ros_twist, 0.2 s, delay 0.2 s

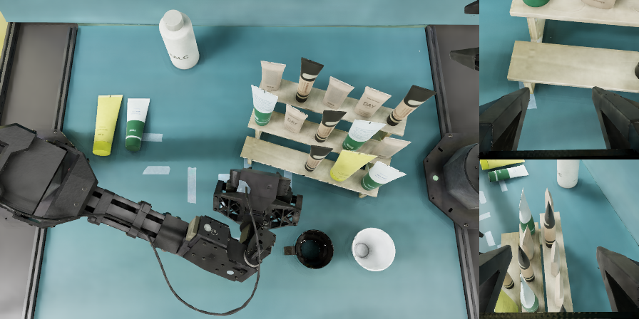R 90 -254 404, 33 80 -50, 92 -39 0, 62. L -12 -25 100, 81 -16 -57, -18 -98 2, 47. Camera -173 -2 778, 27 3 -96, 2 -100 -3

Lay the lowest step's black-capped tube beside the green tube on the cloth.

right_twist: {linear: {x: 0.000, y: 0.000, z: 0.000}, angular: {x: 0.00, y: 0.00, z: 0.00}}
right_gripper: {position: 0.062}
left_twist: {linear: {x: -0.035, y: -0.109, z: 0.004}, angular: {x: -0.04, y: -0.47, z: -0.05}}
left_gripper: {position: 0.046}
